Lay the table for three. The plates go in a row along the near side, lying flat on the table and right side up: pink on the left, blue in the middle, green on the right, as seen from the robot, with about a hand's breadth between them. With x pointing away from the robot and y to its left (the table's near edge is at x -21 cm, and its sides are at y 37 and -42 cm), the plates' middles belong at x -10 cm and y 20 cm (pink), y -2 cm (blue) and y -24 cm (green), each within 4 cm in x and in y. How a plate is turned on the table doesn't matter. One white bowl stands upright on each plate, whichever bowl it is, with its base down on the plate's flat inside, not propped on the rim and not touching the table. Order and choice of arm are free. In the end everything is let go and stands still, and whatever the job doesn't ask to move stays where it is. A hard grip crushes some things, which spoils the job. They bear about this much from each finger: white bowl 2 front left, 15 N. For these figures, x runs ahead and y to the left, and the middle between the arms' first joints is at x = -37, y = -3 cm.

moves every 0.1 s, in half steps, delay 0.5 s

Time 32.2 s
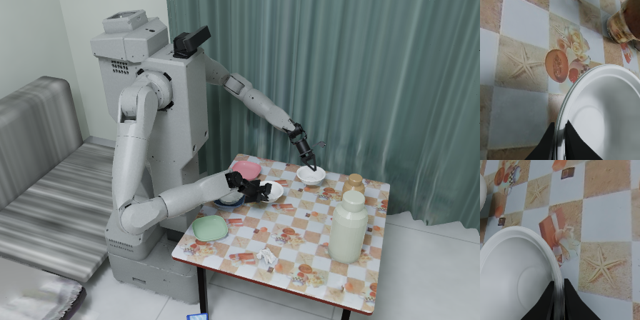C534 R532808625570567524480551416008e403770552 L593809682545568441472449419008e491750787

hold
hold
hold
hold
hold
hold
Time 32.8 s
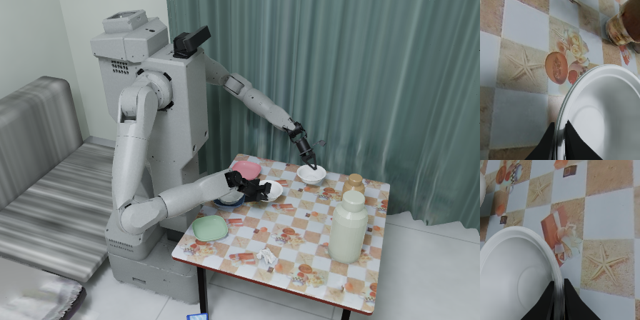C534 R531807625570567525480551416008e402770552 L592809682544568441472449419008e490750787

R485500488 L480500509
R468500475 L461500516500504500500
R436500451 L427500528500506500500
R453500457 L446500532
R441500447 L435502538503504501500
R463498469 L456496526
R447492458e444454467 L436490523500504500500e470462541
R454498459e450460473 L445498524e472468535
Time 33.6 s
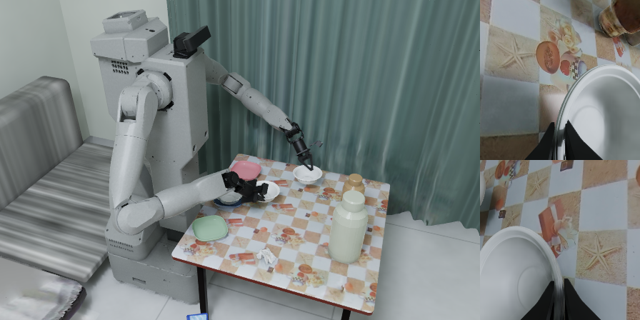C534 R526807623569568526481551416008e399767550 L586808682543567439470447421008e488749790

R440498456 L424502531501504502500
R447500466 L436500529503506501500
R441496455 L429500534503506501500
R452496460 L446492528
R445494452 L434492528500506500500
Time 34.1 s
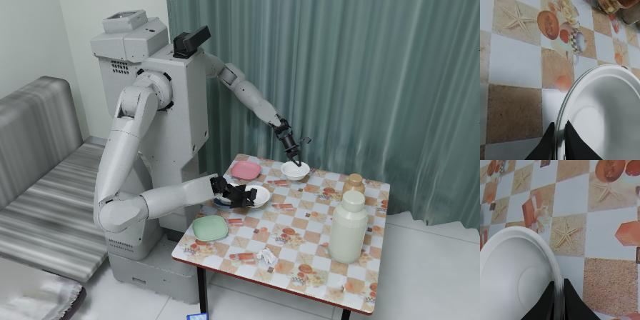C534 R515806613569568525480551416008e387757541 L573807688541567439468448421008e482740800

R447496459 L440498528
R441498455 L431500533503504501500
R447498458 L442496527502504499500
R443498454 L432496531503506501500
R449496459 L442496527
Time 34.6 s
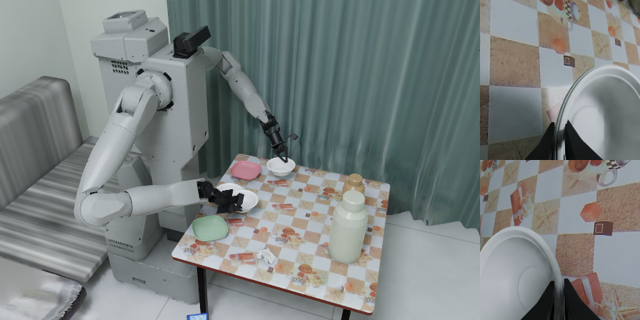C534 R502805604569568525480551416008e377741532 L557806694539567437465448422008e477726810

R443500454 L427502533503506501500
R448502457 L439504526502506499500
R443506453 L424504531503506501500
R448504457 L445500524
R441520455 L437514527500506500500
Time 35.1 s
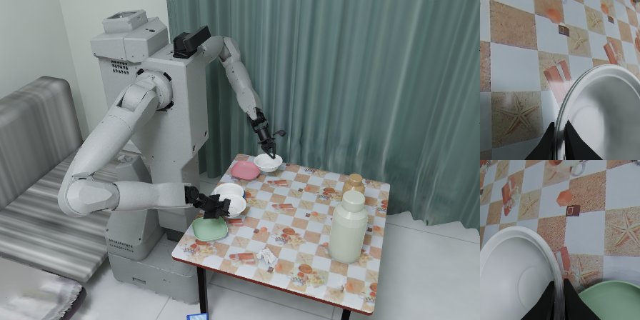C534 R489804594569568525480552417008e371721523 L542805701537567436463448423008e479709815

R440534451 L432528531500506500500
R459552464 L451546522
R481562481 L476560511
R500544500 L502544499
R505526507 L504524494
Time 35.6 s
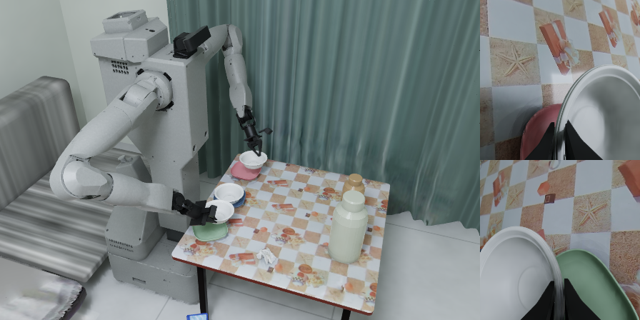C534 R476803584570567525481552417008e372701517 L525805707534568435460448424008e482694816

R504510505 L500510494
R502508499 L504506501
R503506497500500500510 L504504501499502498510
R503502501502500499510 L504500501499502498510
R503500501501500497507 L504498501500500500507
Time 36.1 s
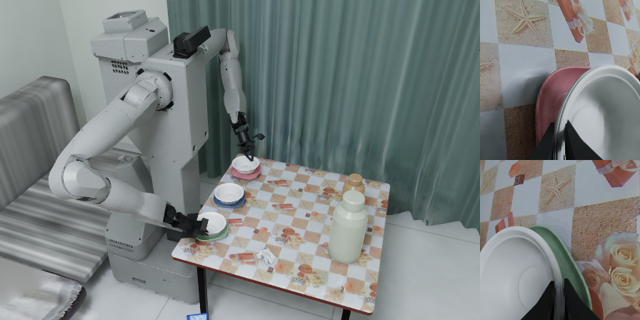C534 R469815579569568524479551416008e371701517 L516817711533568435460448425008e479699817

L504498501
L504498499
L506498498
R492486494 L501482510
R483472487 L499468522
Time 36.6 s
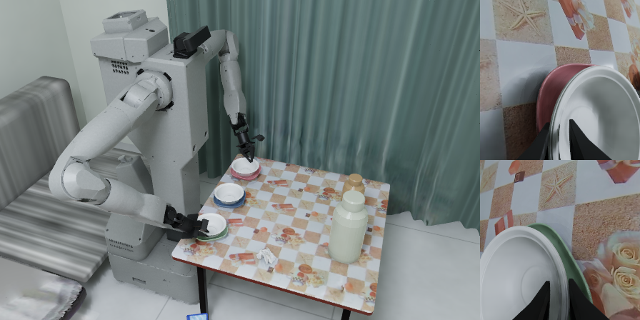C534 R469816579569568525480551417016e370702518 L516818711532568435458448425017e478700817

R471456483499500503540 L492458531501502497540
R473458484497498503540 L491458533504502499540
R472454487498498501540 L483456529503502501540e558404477
R475460490500500500539 L483456525503502501539e554410474
R473462495499498503528e537426491 L478458527503502501527e547414472
R477460495498498501512e540428492 L475458526503502501511
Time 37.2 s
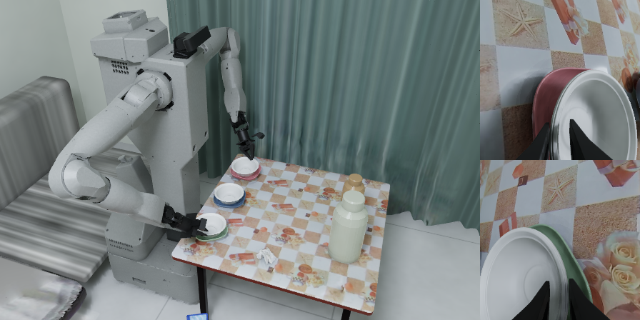C534 R467812578570567525479552417024e372697517 L517813712533567434459447426025e481695817

R481474500 L490474512
R485492501 L503488501
L503498497
hold
hold
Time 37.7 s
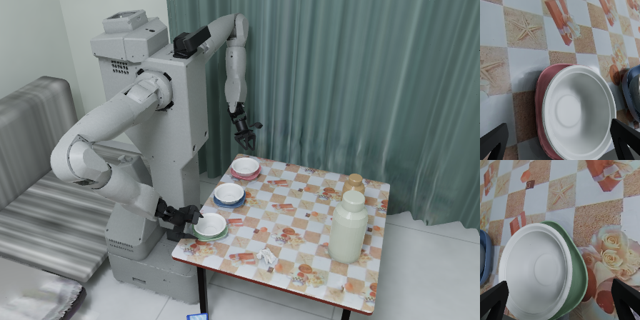C534 R461802575570567525480552417088e378680514 L513803719533568434458448425088e492675812

hold
hold
hold
hold
hold
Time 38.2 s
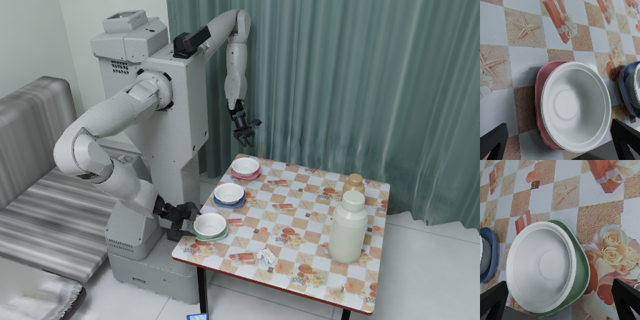C534 R460800575569568525480551416088e381675513 L512800720532568435457449425089e494669810

hold
hold
hold
hold
hold
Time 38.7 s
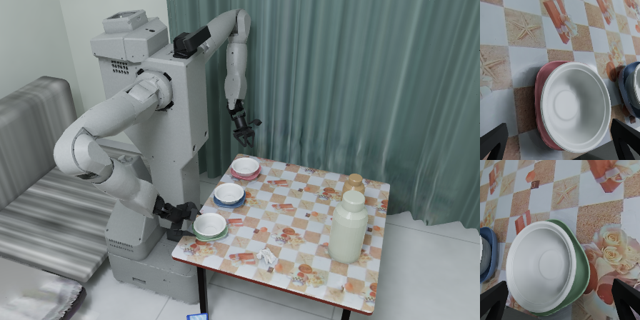C534 R460800575569568525480551416088e381675513 L512800720532568435457449425089e494669810

hold
hold
hold
hold
hold
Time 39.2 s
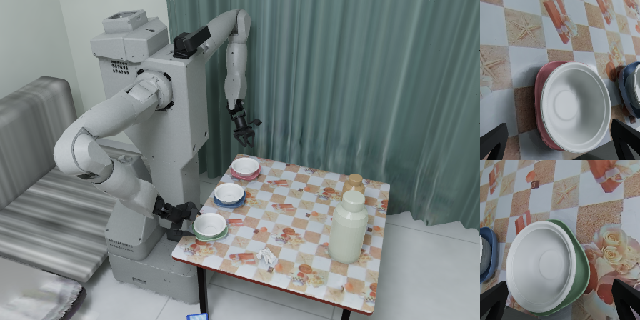C534 R460800575569568525480551416088e381675513 L512800720532568435457449425089e494669810

done
